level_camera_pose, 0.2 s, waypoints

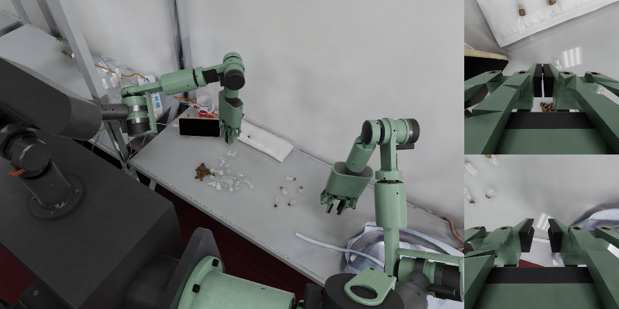R 304 857 488, 0 100 -1, 98 0 -17, 21. L -11 894 797, -4 100 0, 61 2 -79, 2. Camera 953, 0 78 63, 100 0 0
R576714372500600499598500483021 L497723449496600500561502421002

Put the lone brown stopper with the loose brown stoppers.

R576714372500600499598500483023 L488724439489599498570507429000
